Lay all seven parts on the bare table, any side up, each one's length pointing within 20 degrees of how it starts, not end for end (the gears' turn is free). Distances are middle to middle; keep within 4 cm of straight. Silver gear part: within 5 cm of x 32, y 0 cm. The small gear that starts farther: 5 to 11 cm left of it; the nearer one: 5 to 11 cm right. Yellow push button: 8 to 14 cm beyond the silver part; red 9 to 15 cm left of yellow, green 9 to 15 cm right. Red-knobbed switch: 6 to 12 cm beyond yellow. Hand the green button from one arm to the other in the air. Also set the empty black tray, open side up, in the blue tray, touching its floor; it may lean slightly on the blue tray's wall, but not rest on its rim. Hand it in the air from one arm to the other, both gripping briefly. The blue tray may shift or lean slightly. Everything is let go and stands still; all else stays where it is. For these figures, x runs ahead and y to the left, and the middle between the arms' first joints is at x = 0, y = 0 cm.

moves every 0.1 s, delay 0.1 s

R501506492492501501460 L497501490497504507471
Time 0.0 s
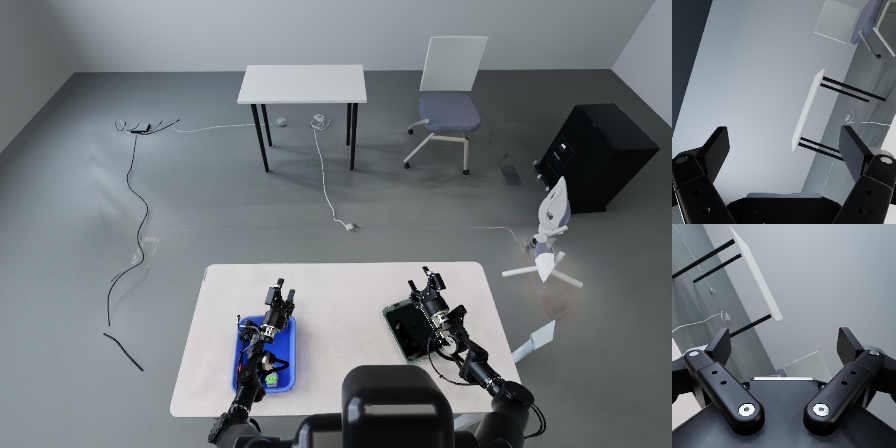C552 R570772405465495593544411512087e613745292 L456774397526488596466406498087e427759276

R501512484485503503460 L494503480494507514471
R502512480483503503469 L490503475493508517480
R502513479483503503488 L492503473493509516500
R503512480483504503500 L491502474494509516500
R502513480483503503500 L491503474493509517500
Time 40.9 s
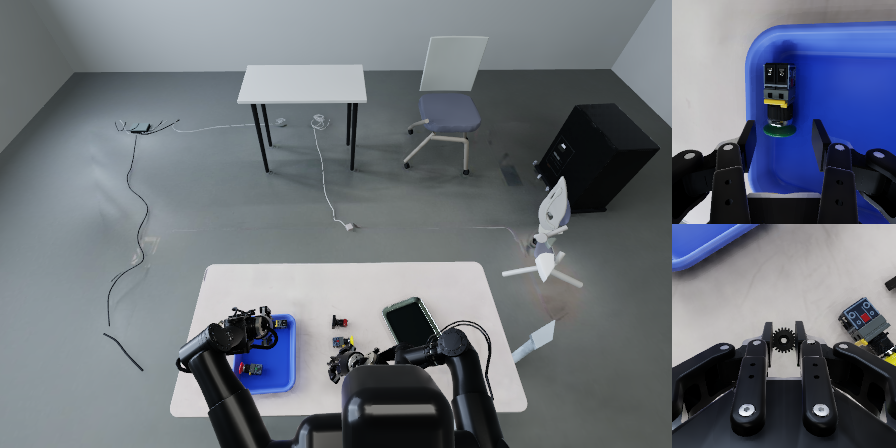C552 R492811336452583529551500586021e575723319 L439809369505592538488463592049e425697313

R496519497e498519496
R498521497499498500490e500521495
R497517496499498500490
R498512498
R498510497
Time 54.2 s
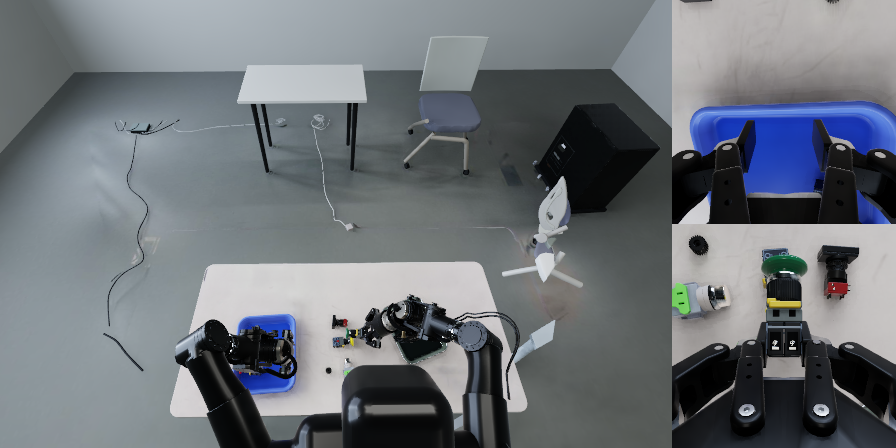C552 R523804359452587508503493600027e586708319 L459803343510596527504472596050e426686310

R537507500502497503490 L464509486497498503500
R524505500 L478506490
R518512500500498502490 L478505492498499502500
R518518500501496504490 L471506490498500502500
R525524500502497503490 L465508488498499503500
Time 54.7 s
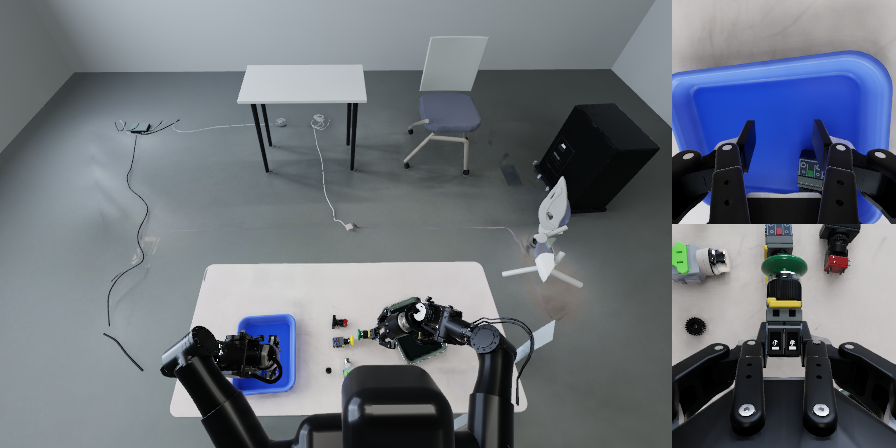C552 R535808359446584507498490599027e593711317 L444806338506597524504476597050e420687306

R517516499 L478506492
R508517499500498501490 L482505493499499502500
R502518500e491514502 L481504493499500502500
R501519498500498501490e490513502 L480505493498499502500
R500515498 L484504494
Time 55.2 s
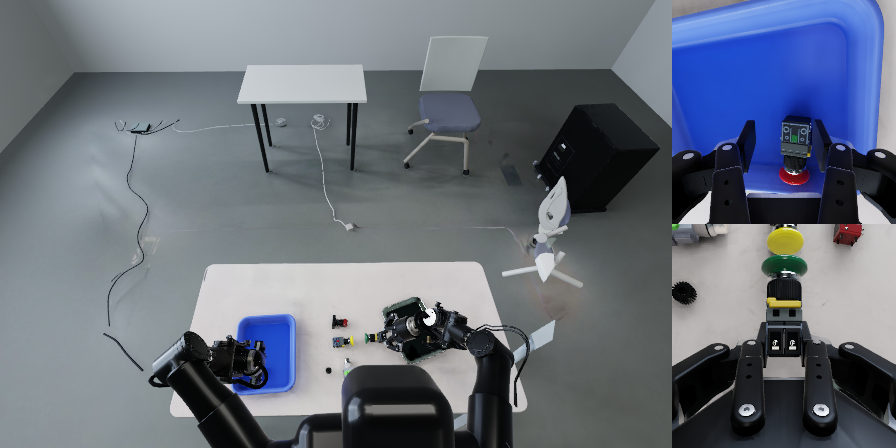C552 R539817359443582507495488599027e593718317 L434808334502598522504478597050e417687303

R501512499 L488503495e493503494
R500510499 L490502496499500501500
R500509499 L492502497
R499509498 L492502498
R499508498 L491503496499499501500
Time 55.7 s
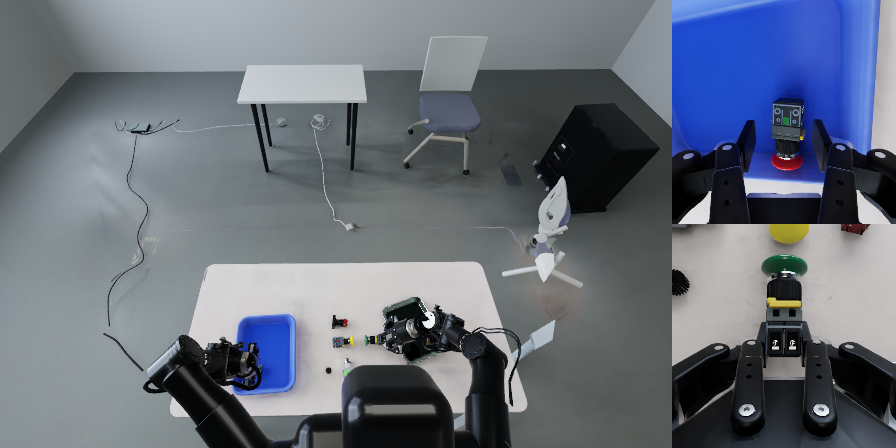C552 R539821360443582507495488599027e591723317 L429809333501598521504479598050e415688302

R499508499 L492502496
R500507499 L493502496
R500504499 L496501498
R499502499 L498501499
hold
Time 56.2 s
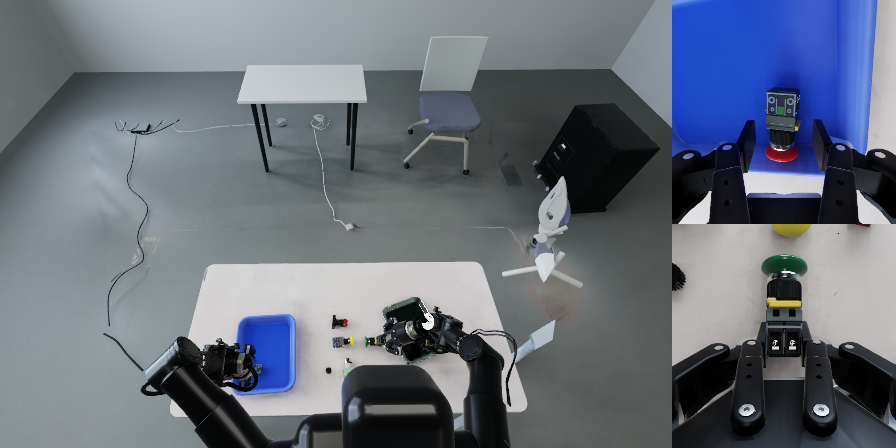C552 R539824359443582507495488599027e590725317 L427810332500598521504479598050e414689302

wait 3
L500511501
L500520504500501501500
L501516503
L501513502
L501513504
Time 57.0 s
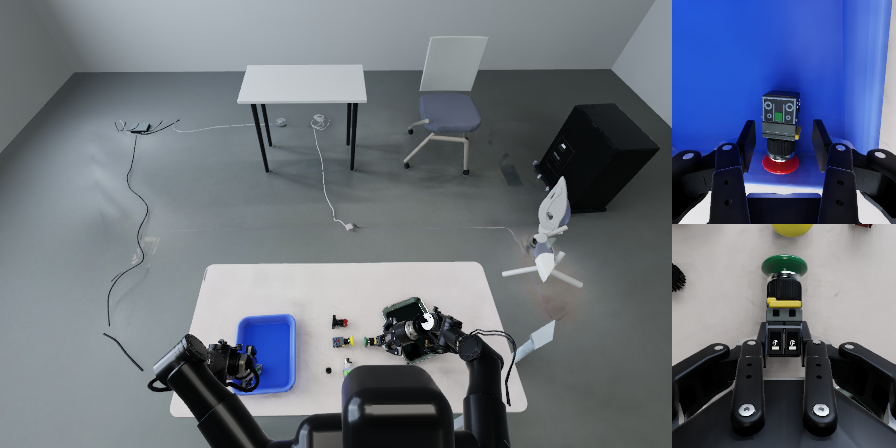C552 R539824359443582506494488599027e590725317 L426816333499598520505480598050e416693305

L501513503
L501510502
L501506502
L502505502
L502507503
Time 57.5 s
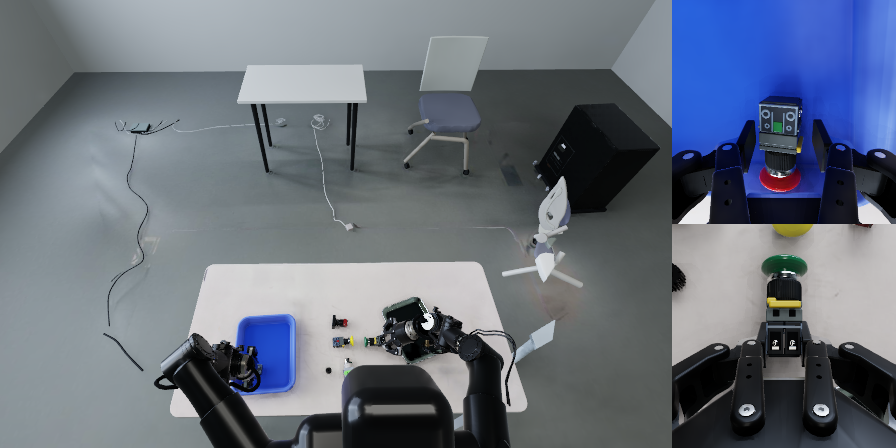C552 R539824359443582506494488599027e590725317 L426821334499598520505480598050e417698307

L502508502
L501507502
L501505502
L501502502
hold
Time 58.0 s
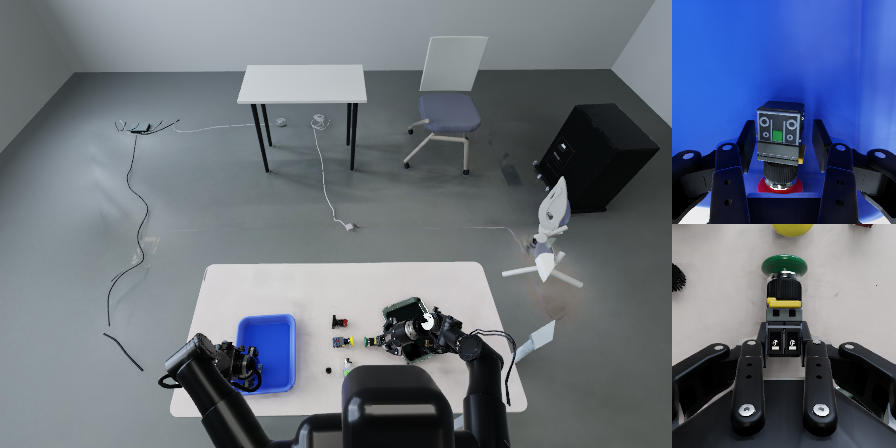C552 R539824359443582506494488599027e590725317 L426823335499598520505480598050e418700308

hold
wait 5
R500500500501500500514 L500500500500500500460
R500500500501500500513 L500500500500500500460
R501500500500500500511 L500500500500500500462
L500500500500500500463
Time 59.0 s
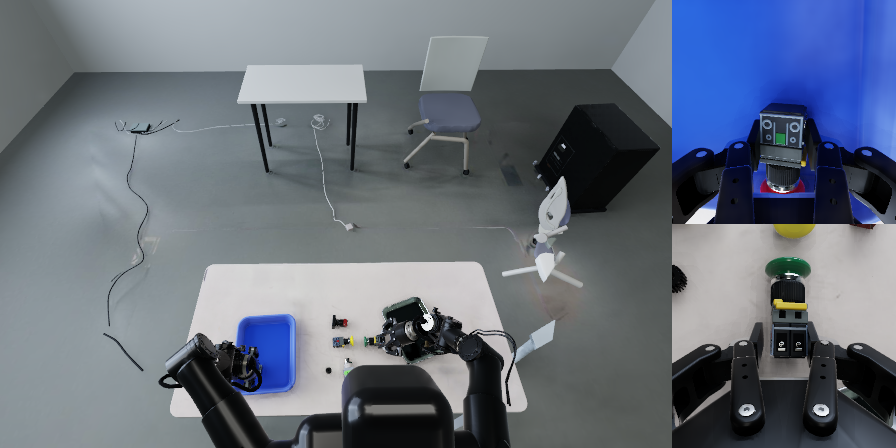C552 R539824359443582506494488599039e590725317 L427823335500598520505480598038e418700308

L500500500500500500463
L500500500500500500463
hold
R505484499 L500482496
R511469498501500500500 L500465493
R524471499506499497500 L511465500
